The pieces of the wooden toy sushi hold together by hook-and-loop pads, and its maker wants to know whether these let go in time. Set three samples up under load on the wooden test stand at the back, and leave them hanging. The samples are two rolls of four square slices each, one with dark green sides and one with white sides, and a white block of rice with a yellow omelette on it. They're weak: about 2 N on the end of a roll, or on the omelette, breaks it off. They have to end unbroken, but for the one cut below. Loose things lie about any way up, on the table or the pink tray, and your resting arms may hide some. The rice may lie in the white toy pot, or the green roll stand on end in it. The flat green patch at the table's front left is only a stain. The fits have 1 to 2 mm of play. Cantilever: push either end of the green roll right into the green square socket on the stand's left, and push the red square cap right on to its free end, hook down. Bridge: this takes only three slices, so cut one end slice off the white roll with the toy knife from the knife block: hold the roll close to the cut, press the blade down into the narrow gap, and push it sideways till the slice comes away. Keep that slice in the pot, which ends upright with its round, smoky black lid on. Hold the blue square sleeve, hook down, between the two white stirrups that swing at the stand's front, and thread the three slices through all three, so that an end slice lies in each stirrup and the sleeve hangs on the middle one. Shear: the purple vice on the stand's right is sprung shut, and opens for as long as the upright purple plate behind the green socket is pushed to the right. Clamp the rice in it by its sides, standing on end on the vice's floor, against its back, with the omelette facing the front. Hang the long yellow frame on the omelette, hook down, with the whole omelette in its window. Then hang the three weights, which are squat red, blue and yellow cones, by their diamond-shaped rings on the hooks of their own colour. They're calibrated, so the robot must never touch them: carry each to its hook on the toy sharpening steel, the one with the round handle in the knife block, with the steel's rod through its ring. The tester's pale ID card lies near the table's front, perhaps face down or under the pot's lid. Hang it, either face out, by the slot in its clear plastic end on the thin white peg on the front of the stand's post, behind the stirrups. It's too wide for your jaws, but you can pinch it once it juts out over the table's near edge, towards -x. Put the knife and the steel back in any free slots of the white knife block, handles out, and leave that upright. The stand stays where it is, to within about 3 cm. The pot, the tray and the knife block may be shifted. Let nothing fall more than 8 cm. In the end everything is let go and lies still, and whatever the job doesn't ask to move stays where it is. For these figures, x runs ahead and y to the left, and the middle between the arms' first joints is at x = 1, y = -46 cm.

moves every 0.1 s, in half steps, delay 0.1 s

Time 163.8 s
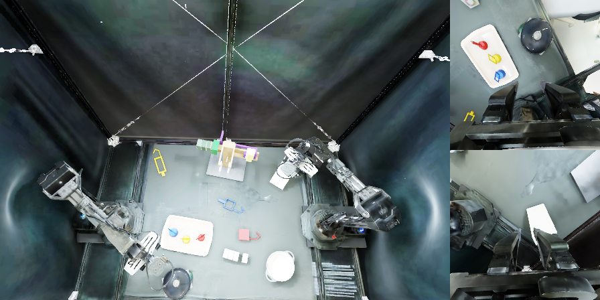C564 R583765349491597479438511577026 L438773266517598488446500416049

R453518422502516493500
R456518430502516493500
R456520430501516492500
R456522430502518493500
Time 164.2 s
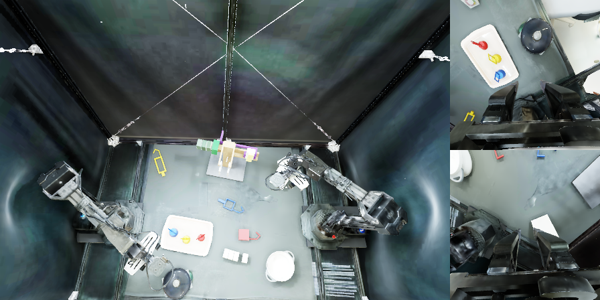C564 R574767337493598482448512584026 L438773266517598488446500416049

R459522433502516493500
R460522432502516493500
R459524430502518493500
R462526434502516493500
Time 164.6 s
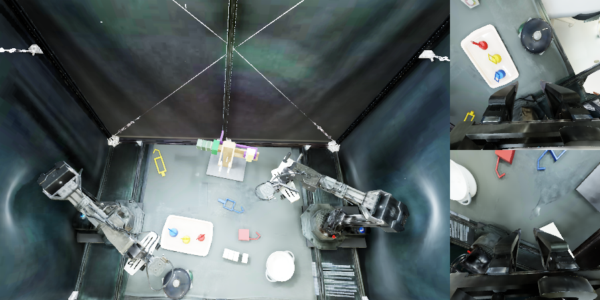C564 R566769326494599484459512591026 L438773266517598488446500416049

R460528432502516493500
R460530432502518493500
R460528432502516493500
R460528432504516495500
